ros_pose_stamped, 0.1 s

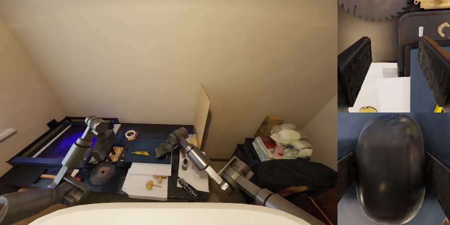R 569 52 64, 32 23 -92, 52 -86 -3, 58. L 485 388 157, 0 -1 -100, 99 -11 0, 40. Base. Camera 57 0 828, 81 0 -58, 0 -100 0
right_pose: {position: {x: 0.5689, y: 0.0521, z: 0.0645}, orientation: {x: -0.945, y: -0.259, z: -0.189, w: 0.070}}
right_gripper: {position: 0.0580}
left_pose: {position: {x: 0.4849, y: 0.3882, z: 0.1575}, orientation: {x: 0.745, y: 0.667, z: -0.002, w: 0.003}}
left_gripper: {position: 0.0400}
base: {forward: 0.0000, left: 0.0000, turn_left: 0.000}

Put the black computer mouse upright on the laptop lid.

right_pose: {position: {x: 0.5699, y: 0.0516, z: 0.0663}, orientation: {x: -0.946, y: -0.256, z: -0.186, w: 0.068}}
right_gripper: {position: 0.0473}
left_pose: {position: {x: 0.4850, y: 0.3883, z: 0.1576}, orientation: {x: 0.745, y: 0.667, z: -0.002, w: 0.003}}
left_gripper: {position: 0.0396}
